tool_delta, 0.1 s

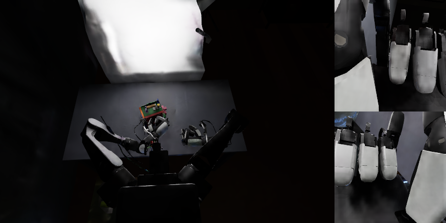R 136 1104 480, -35 63 70, 89 0 45, 34, tips 39 104 71, 42 45 77, 24 76 9, 40 74 -4, 55 72 -17. L -69 1079 541, -24 70 68, 92 -6 39, 20, tips 32 -94 72, 32 -47 74, 19 -71 12, 33 -72 -1, 47 -71 -13. Camera 1194, 1 88 48, 100 -1 0

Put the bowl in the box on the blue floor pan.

R500500500500500500506t500500500i500500500m500500500l500500500 L496499504500501499480t500500500i500501500r500500500
